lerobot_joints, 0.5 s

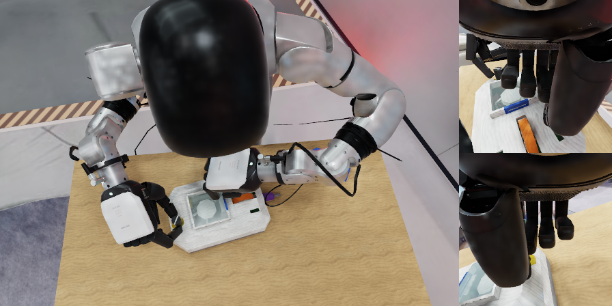R joints -13 -2 -44 -35 -38 -33 46, 173 -112 258, -5 56 -82, 99 15 4, 19, tips 4 95 210, -9 161 199, -14 78 131, -32 80 122, -51 87 115. L joints -60 64 -35 -26 53 -51 -12, 91 17 256, -31 16 -94, 39 92 3, 5, tips -59 -108 196, -68 -152 184, -50 -79 119, -66 -79 108, -83 -84 96. Camera 295 -6 895, -39 5 -92, 13 99 0
{"right_j1.pos": -12.9, "right_j2.pos": -1.9, "right_j3.pos": -43.6, "right_j4.pos": -35.4, "right_j5.pos": -38.4, "right_j6.pos": -33.1, "right_j7.pos": 45.7, "right_grip.pos": 18, "right_thumb_x.pos": 4.2, "right_thumb_y.pos": 95.5, "right_thumb_z.pos": 209.9, "right_index_x.pos": -9.5, "right_index_y.pos": 161.0, "right_index_z.pos": 198.9, "right_middle_x.pos": -14.3, "right_middle_y.pos": 78.1, "right_middle_z.pos": 130.8, "right_ring_x.pos": -31.8, "right_ring_y.pos": 79.7, "right_ring_z.pos": 122.2, "right_little_x.pos": -51.4, "right_little_y.pos": 87.3, "right_little_z.pos": 115.3, "left_j1.pos": -59.9, "left_j2.pos": 64.1, "left_j3.pos": -34.6, "left_j4.pos": -25.6, "left_j5.pos": 52.8, "left_j6.pos": -50.8, "left_j7.pos": -11.8, "left_grip.pos": 5, "left_thumb_x.pos": -58.7, "left_thumb_y.pos": -107.5, "left_thumb_z.pos": 196.4, "left_index_x.pos": -68.4, "left_index_y.pos": -152.4, "left_index_z.pos": 183.9, "left_middle_x.pos": -49.6, "left_middle_y.pos": -79.1, "left_middle_z.pos": 118.9, "left_ring_x.pos": -65.6, "left_ring_y.pos": -78.6, "left_ring_z.pos": 108.1, "left_little_x.pos": -83.4, "left_little_y.pos": -83.6, "left_little_z.pos": 96.0}

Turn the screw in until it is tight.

{"right_j1.pos": -12.8, "right_j2.pos": -2.3, "right_j3.pos": -43.7, "right_j4.pos": -35.2, "right_j5.pos": -37.8, "right_j6.pos": -33.5, "right_j7.pos": 45.3, "right_grip.pos": 37, "right_thumb_x.pos": 4.3, "right_thumb_y.pos": 91.8, "right_thumb_z.pos": 209.1, "right_index_x.pos": -9.8, "right_index_y.pos": 169.6, "right_index_z.pos": 199.4, "right_middle_x.pos": -14.2, "right_middle_y.pos": 78.1, "right_middle_z.pos": 130.7, "right_ring_x.pos": -31.7, "right_ring_y.pos": 79.7, "right_ring_z.pos": 121.9, "right_little_x.pos": -51.4, "right_little_y.pos": 87.2, "right_little_z.pos": 115.2, "left_j1.pos": -59.7, "left_j2.pos": 64.6, "left_j3.pos": -35.0, "left_j4.pos": -25.0, "left_j5.pos": 52.9, "left_j6.pos": -51.2, "left_j7.pos": -12.2, "left_grip.pos": 3, "left_thumb_x.pos": -58.7, "left_thumb_y.pos": -107.3, "left_thumb_z.pos": 196.4, "left_index_x.pos": -68.4, "left_index_y.pos": -152.6, "left_index_z.pos": 183.9, "left_middle_x.pos": -49.6, "left_middle_y.pos": -79.0, "left_middle_z.pos": 118.9, "left_ring_x.pos": -65.6, "left_ring_y.pos": -78.6, "left_ring_z.pos": 108.0, "left_little_x.pos": -83.3, "left_little_y.pos": -83.6, "left_little_z.pos": 95.9}
